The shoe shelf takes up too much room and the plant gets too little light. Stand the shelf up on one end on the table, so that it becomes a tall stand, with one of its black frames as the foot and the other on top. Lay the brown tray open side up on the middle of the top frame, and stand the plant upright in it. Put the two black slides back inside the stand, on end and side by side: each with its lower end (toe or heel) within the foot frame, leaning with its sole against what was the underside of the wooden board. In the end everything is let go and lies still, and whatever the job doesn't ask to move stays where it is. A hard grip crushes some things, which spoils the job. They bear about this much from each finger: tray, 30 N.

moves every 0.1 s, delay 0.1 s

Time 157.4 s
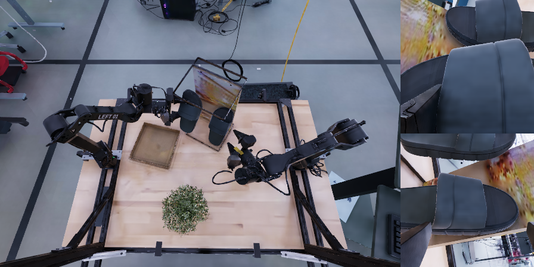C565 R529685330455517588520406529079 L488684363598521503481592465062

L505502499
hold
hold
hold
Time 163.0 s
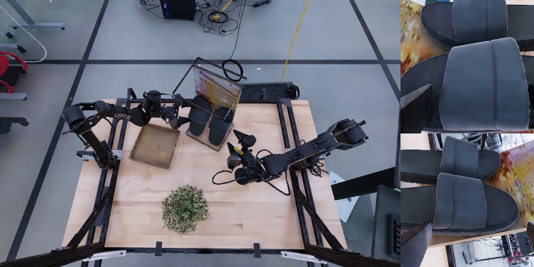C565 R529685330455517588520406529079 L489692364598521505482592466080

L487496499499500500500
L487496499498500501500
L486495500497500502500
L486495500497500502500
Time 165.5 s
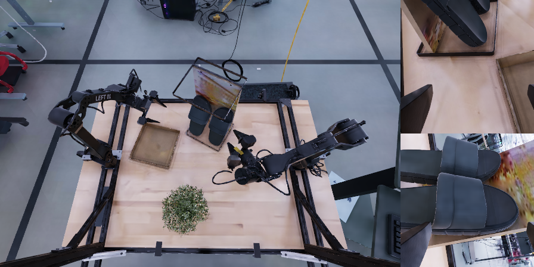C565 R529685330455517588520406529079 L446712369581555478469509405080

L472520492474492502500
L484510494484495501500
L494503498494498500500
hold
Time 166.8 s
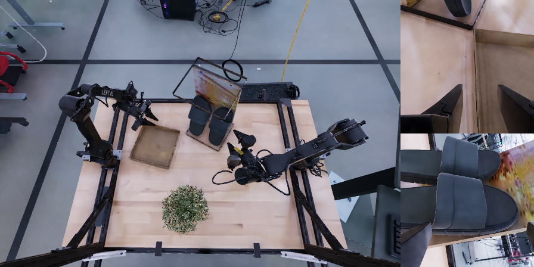C565 R529685330455517588520406529079 L440721365581550471475486404025

L503507498
L502506498
L501506497
L501506497
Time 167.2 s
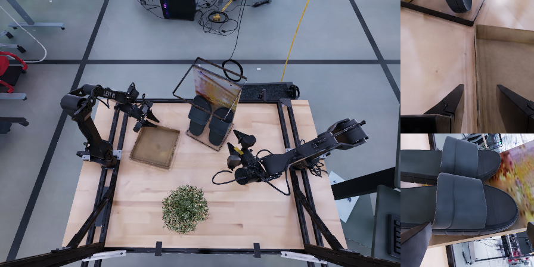C565 R529685330455517588520406529079 L441724365581550471475485404025

L501506498
L501505499
L501505499
L501504498
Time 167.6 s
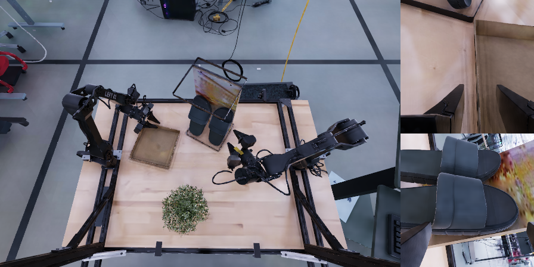C565 R529685330455517588520406529079 L441726364581550471476485404025

L501504498
L501504499
L501504499
L500504498
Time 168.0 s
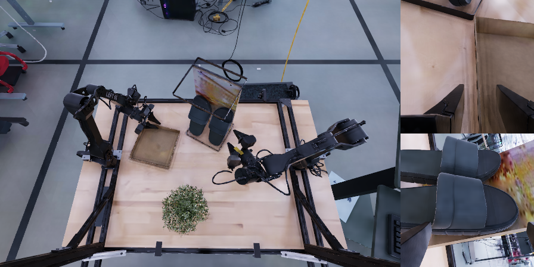C565 R529685330455517588520406529079 L442728364581551471476485404025

L500504498
L501504498
L501504499
L501504499
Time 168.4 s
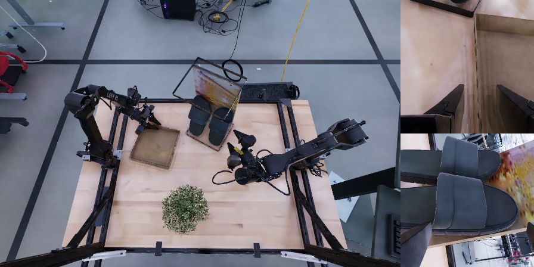C565 R529685330455517588520406529079 L442729364581551471476485404025

L500503499
L500502499
hold
hold
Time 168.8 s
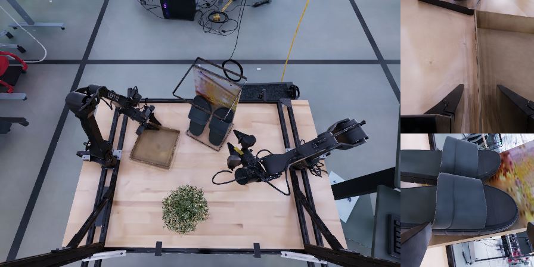C565 R529685330455517588520406529079 L442730363581550471476485404025

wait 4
L500500499500501500494
L500500500500501500494
L500500500500500500489
L500500501500500500490
L500500500500500500492
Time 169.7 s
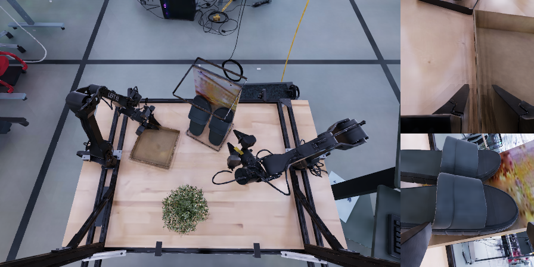C565 R529685330455517588520406529079 L442730363581550471475485404011

L500500500500500500494
L500500499500500500495
hold
hold
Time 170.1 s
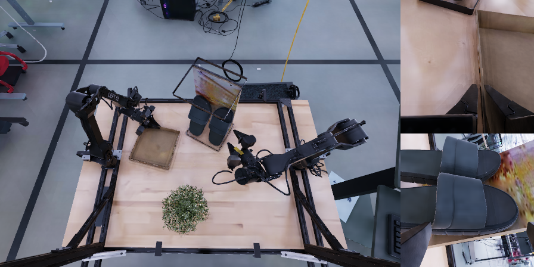C565 R529685330455517588520406529079 L442730363581550471475485404004

hold
L500500500500500500504
L498486501500498500500
L497472502501496501500
L492460502498490500500
L489455502494485499500
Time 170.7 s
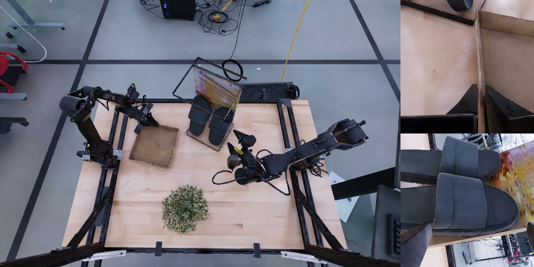C565 R529685330455517588520406529079 L441720364583551476481485403003

L483452505494482497500
L480451506497482497500
L476451504501483499500
L475452501504483501500
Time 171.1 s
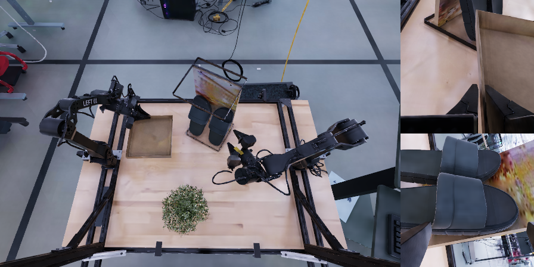C565 R529685330455517588520406529079 L433700366588547496506481402003

L476452497507484503500
L477453493509485505500
L480453487509485507500
L483452483508485508500
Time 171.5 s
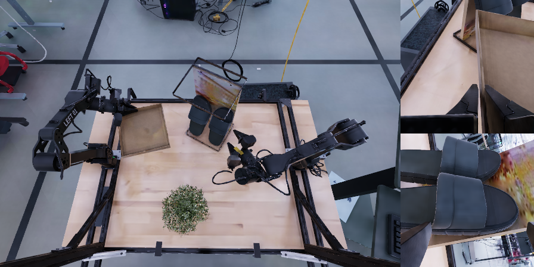C565 R529685330455517588520406529079 L423681364583552521528494404003

L488451479506486507500
L491450477506487506500
L494450477504487504500
L495449478502487502500
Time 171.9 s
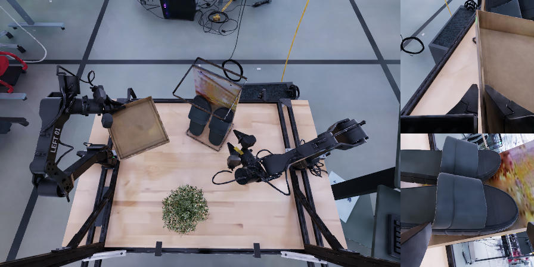C565 R529685330455517588520406529079 L419661355572556540545505411003

L498447482500488499500
L500446485498489497500
L506445492496491494500
L509445498495492492500
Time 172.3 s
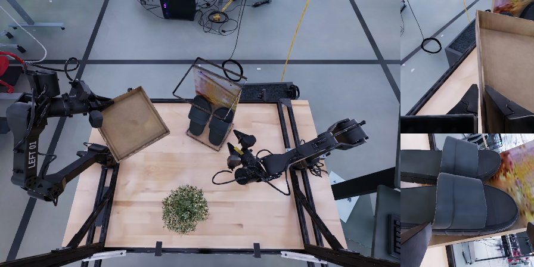C565 R529685330455517588520406529079 L419639348568554550558502419003

L518448506493493490500
L525452512492493489500
L533457513493495491500
L535458513495496493500
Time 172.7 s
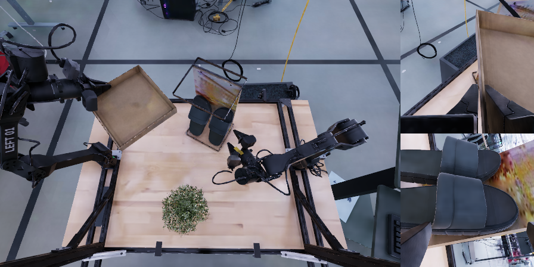C565 R529685330455517588520406529079 L428619351571549551564485425003

L522476507497498496500
L507493503
hold
hold
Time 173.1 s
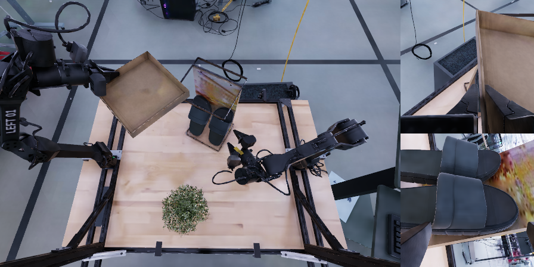C565 R529685330455517588520406529079 L435614354571549550565481427003

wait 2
L505499504
L521500516500497500500
L541503527500495500500
L561506532501493499500
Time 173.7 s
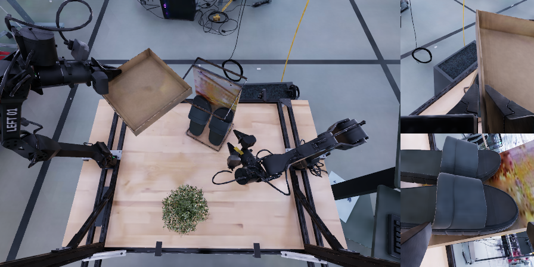C565 R529685330455517588520406529079 L441613359570548553567481429003

L575511528501492499500
L581515519501491498500
L574515507502491496500
L561515499502493496500
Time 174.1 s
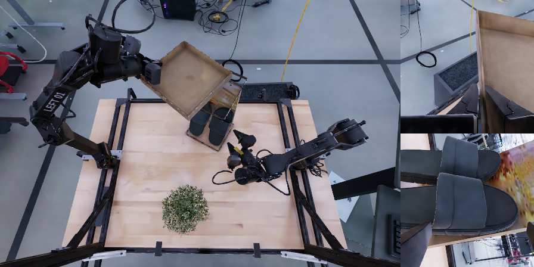C565 R529685330455517588520406529079 L473620367564546561575481436003

L539510496501496497500
L515504498
L503501500
hold
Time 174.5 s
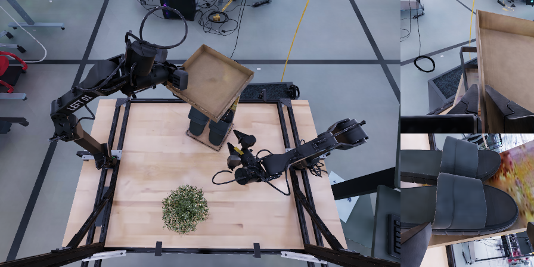C565 R529685330455517588520406529079 L483623366563544564576480439003

hold
hold
R499501499499500500500
R496506498497499500500
R490511496494497502500
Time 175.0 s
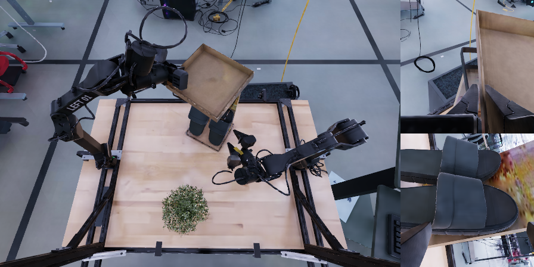C565 R528686330455518587520407530079 L483623367563544564576480439003

R485518493490494502500
R481522490487492503500
R477526486486490503500
R474529483484489505500
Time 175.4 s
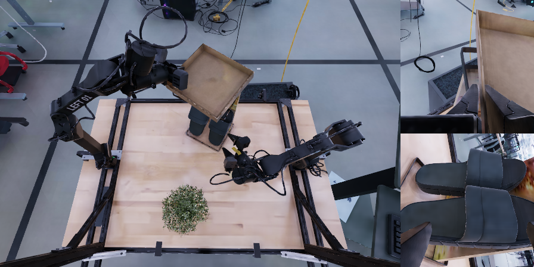C565 R521694326446530578520414546079 L483623367563544564576480439003

R472530480482488505500
R470531477480486505500
R469530473479485506500
R469528469479484507500
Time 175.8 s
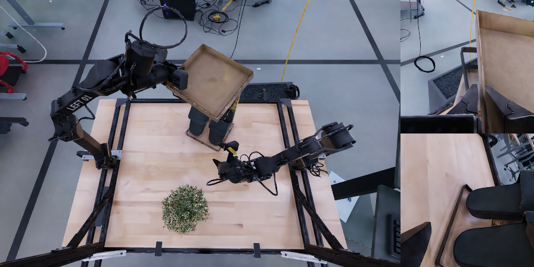C565 R510706317430544557514431571079 L483623367563544564576480439003

R471526467478483507500
R473523465478481507500
R477519463479480507500
R480516463480480507500
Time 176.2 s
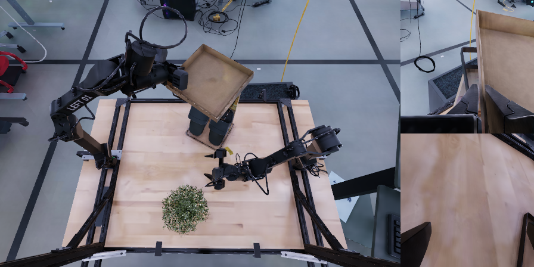C565 R499716303416549523500456590079 L483623367563544564576480439003

R484512462481480507500
R489509463482480506500
R493505466483480506500
R498504468484480506500
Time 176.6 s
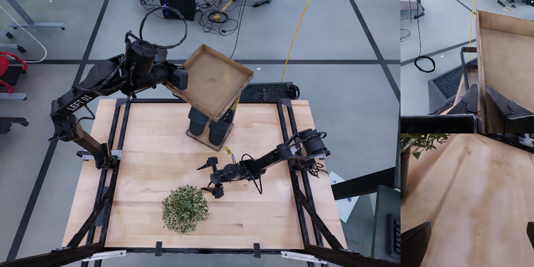C565 R494720289410543488477480595079 L483623367563544564576480439003

R502502470486481506500
R504501472488482505500
R506500477490483504500
R508500480492485504500
